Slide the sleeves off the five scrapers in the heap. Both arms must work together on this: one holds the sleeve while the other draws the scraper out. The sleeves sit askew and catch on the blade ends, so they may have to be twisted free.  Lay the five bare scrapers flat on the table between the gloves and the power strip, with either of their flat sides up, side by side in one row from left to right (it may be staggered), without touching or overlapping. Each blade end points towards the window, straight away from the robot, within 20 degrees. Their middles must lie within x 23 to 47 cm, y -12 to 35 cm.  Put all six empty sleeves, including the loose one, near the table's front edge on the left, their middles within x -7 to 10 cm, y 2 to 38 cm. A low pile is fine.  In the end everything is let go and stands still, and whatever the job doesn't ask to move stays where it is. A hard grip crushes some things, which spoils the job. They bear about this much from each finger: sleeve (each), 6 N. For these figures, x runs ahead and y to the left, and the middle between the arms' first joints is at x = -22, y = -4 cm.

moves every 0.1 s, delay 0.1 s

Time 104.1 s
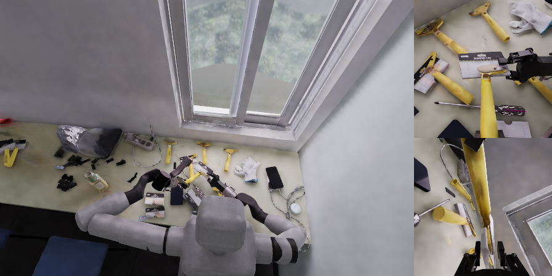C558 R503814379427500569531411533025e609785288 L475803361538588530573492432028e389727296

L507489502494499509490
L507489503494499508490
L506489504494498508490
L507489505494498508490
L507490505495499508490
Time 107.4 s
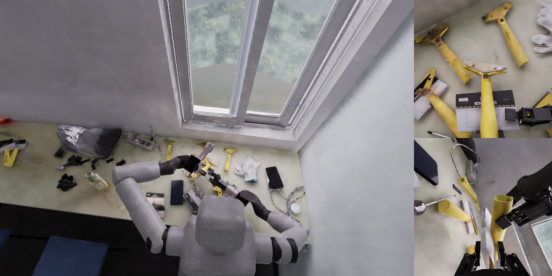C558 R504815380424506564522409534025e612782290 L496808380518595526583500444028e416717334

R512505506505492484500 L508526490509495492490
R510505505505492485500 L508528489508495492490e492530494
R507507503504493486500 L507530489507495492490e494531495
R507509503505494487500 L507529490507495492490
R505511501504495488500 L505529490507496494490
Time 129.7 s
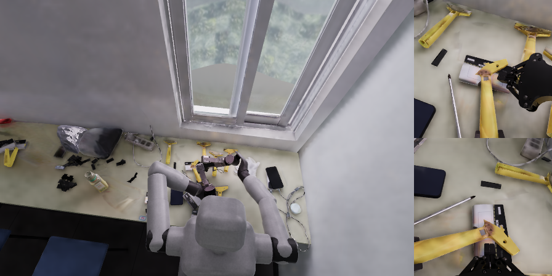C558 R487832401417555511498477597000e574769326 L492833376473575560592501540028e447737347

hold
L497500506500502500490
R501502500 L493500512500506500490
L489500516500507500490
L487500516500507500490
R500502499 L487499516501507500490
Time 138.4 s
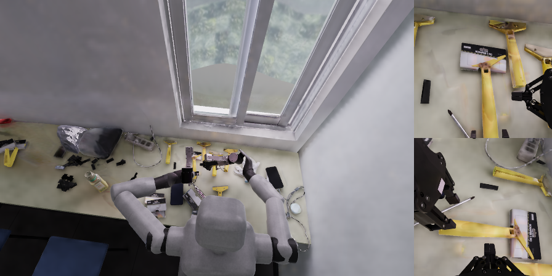C558 R492825401417555511498478597000e583768326 L482823386505589546600493502041e408744325

L504519503499499500500
L503513502
L502511502
L502511503
L501511502
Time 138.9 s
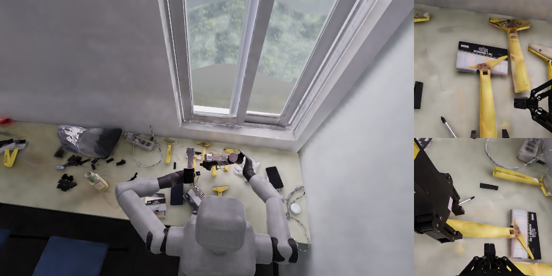C558 R492825401417555511498478597000e583768326 L483829388505589546600493503041e411747327

L501507500
L501506500
L502508501
L501509501
L501509501
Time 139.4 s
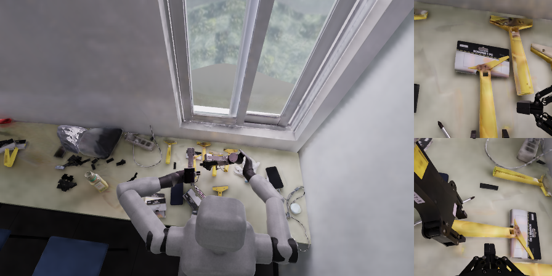C558 R492825401417555511498478597000e583768326 L484832390505589546600493503041e412748328

L501507501
L501504499500500500460
L501503498500500500460
L501502497499500500472
L501502497499500500473
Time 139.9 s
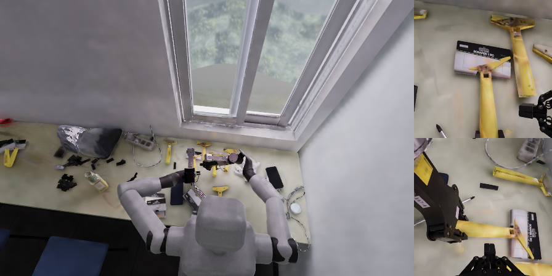C558 R492825401417555511498478597000e583768326 L484834391504589546600493504028e412748328

L501502497499500500473
L501502498499500500473
L501502498
L500502498
L499502498
L499502498
L499502498
L499502499
L499502499
L499502498
L503501495500496500490
L506500491500492500490
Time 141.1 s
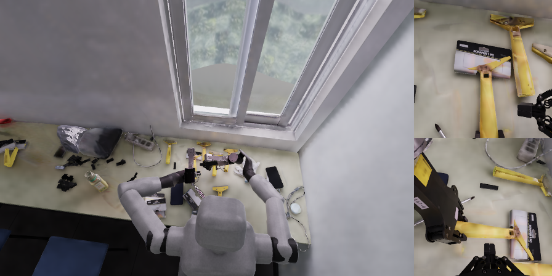C558 R492825401417555511498478597000e583768326 L484834390504589546600493505028e413749329

L513501487499489500490
L517501485500486500490
R497502502502499501500 L522501483500483499490
R494504505504498502500 L522501483499483499490
R496504504 L516501489499490499490e519500512
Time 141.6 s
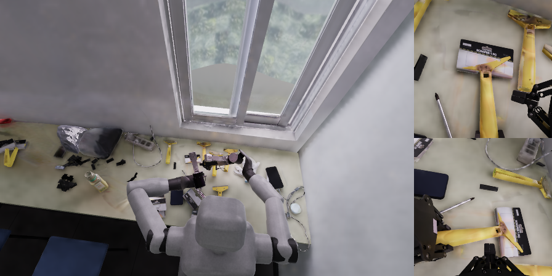C558 R491825401417554511497475597000e582768326 L490834383491589545595494531028e421753332

R497503504502499500500 L512500491500493499490e515494512
R497503504502498501500 L508500491501492501490
R496503503502498501500 L509500490500493501490
R497503503 L507500493500495501490
R498503503502499500500 L504500495500497501490
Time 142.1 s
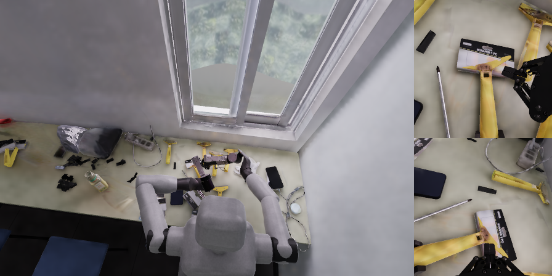C558 R489826403415552511495472596000e576767327 L496834378485589543589493545028e430751338

R498503502 L503500495
R498503502502499501500 L502500494
R497503502 L502500493500499500490
R498503503502499500500 L503500492
R498501502 L502500495
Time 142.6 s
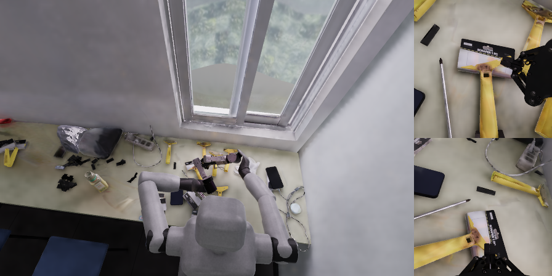C558 R488827404414550511494468595000e572766328 L497834375484589543588493547028e433748341

L500500498
hold
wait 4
R502503499
R504505498
R506507498500500499500
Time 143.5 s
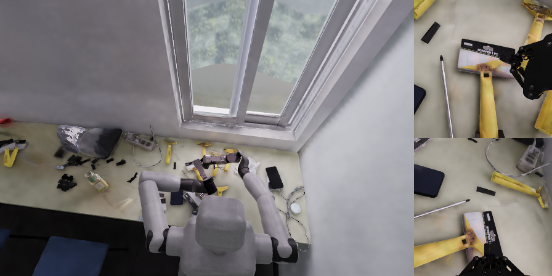C558 R487828404414550511493467594000e571766328 L498834374484589543588493547028e434748341

R507507498
R505506498501500499500
R504505499
R503504499
R502504500
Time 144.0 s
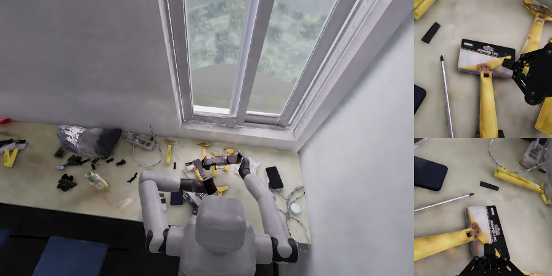C558 R489830403415551511492466594000e572767328 L498834374484589543588493547028e434748341

R502506500
R501506499
R500500500
R500500500
hold
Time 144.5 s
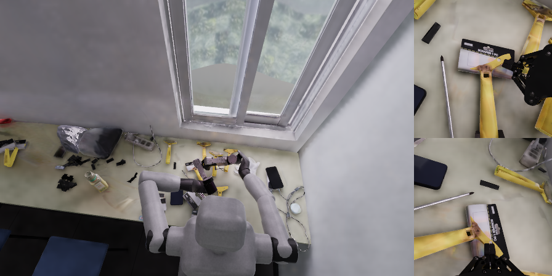C558 R489831404415551511492466594000e571767328 L497834374484589543588493547028e434748341

hold
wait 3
R501502500
R501502500
hold
hold
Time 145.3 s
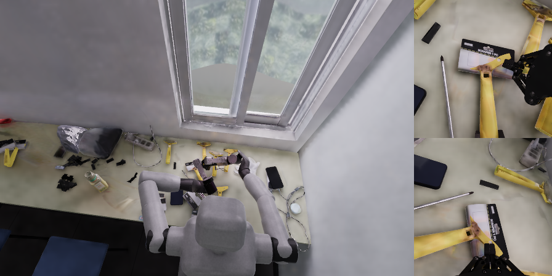C558 R489831404415551511492466594000e571766328 L497834374484589543588493547028e434748341

hold
L497499502500503500490
R500502500 L493499504499505499490
L490499507499507499490
R499502498 L489499508500507500490
R500502498 L489499509501507500490
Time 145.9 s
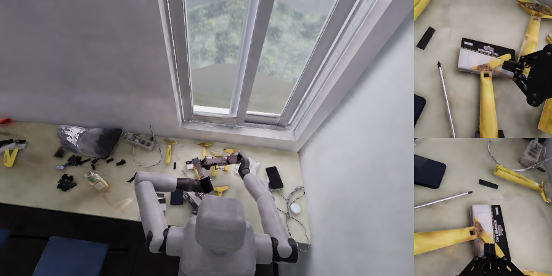C558 R489831404415551512492466594000e571766328 L495834375488590543591493540028e429746340

R500502498 L489499510501508500490
R500502499 L493499507501505500490
L495499506500502500490
L496499507500503500490
L496499508501503500490
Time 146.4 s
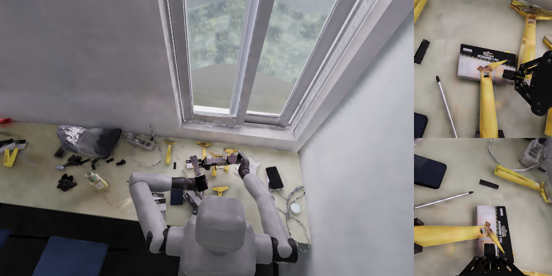C558 R489831404415551511492466594000e571766328 L491834379492590544595493531028e424744338

L496499508
L497499509e497505497
L498499509e497506497
L499499507
L500499504
